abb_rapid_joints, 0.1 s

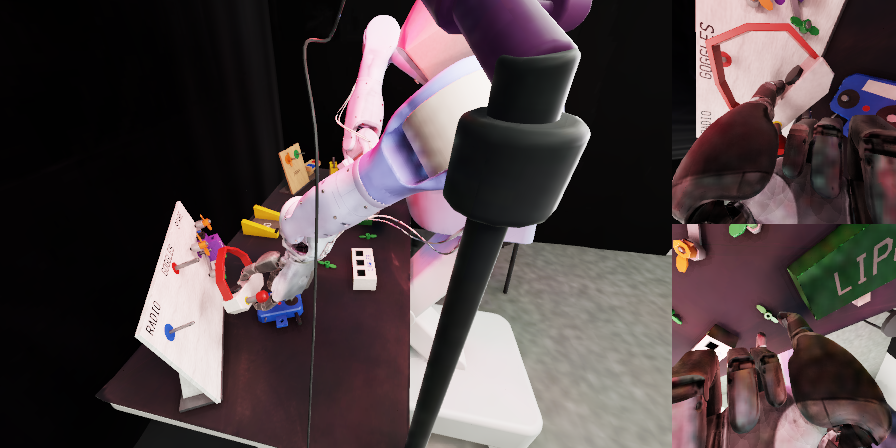R joints 129 -10 -62 116 -126 -25 6, 261 -21 89, 21 2 -98, 25 -97 3, 34, tips -53 -67 200, -49 -109 200, -28 -75 101, -8 -76 93, 11 -84 84. L joints 126 -59 -64 100 89 -43 16, 492 385 121, 88 -19 -44, -40 21 -89, 40, tips -50 71 196, -50 122 196, -28 79 96, -7 80 91, 13 87 82. Camera 236 816 597, 12 -82 -55, -99 -15 0
T_ROB_R: MoveAbsJ [129.3,-9.6,-62.3,116.0,-126.0,-25.0,5.7], vmax, fine, tool0;
T_ROB_R: g_MoveTo 34.1;
T_ROB_R: Set_thumb [-52.8,-66.8,199.7];
T_ROB_R: Set_index [-48.8,-109.3,199.9];
T_ROB_R: Set_middle [-28.2,-74.5,100.9];
T_ROB_R: Set_ring [-8.4,-76.1,92.8];
T_ROB_R: Set_little [11.3,-83.9,83.7];
T_ROB_L: MoveAbsJ [126.1,-59.2,-64.5,100.2,89.1,-43.0,15.8], vmax, fine, tool0;
T_ROB_L: g_MoveTo 40.0;
T_ROB_L: Set_thumb [-50.4,70.8,196.5];
T_ROB_L: Set_index [-49.5,122.0,196.3];
T_ROB_L: Set_middle [-27.7,78.8,96.3];
T_ROB_L: Set_ring [-6.8,80.2,90.7];
T_ROB_L: Set_little [12.5,86.6,82.2];

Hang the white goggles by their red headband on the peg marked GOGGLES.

T_ROB_R: MoveAbsJ [127.5,-8.9,-62.1,115.2,-126.6,-25.1,4.9], vmax, fine, tool0;
T_ROB_R: g_MoveTo 36.3;
T_ROB_R: Set_thumb [-52.8,-66.9,199.7];
T_ROB_R: Set_index [-48.7,-109.0,199.8];
T_ROB_L: MoveAbsJ [123.8,-59.0,-61.5,99.0,94.7,-41.4,18.9], vmax, fine, tool0;
T_ROB_L: g_MoveTo 31.7;
T_ROB_L: Set_thumb [-50.5,70.6,196.5];
T_ROB_L: Set_index [-49.5,122.1,196.3];
